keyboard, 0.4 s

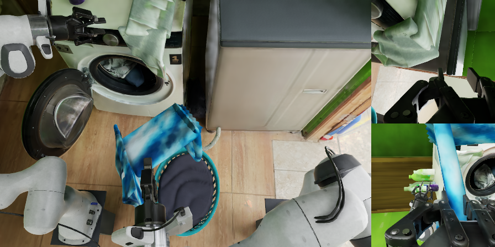R -103 730 207, -10 14 99, 1 99 -14, 24. L -286 723 685, 85 34 39, 31 -94 15, 42. Camera 1693, 0 91 41, 100 0 0

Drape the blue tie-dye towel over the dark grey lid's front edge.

R> d36 r20 w24 i1 q7 j1 x24 L> x1
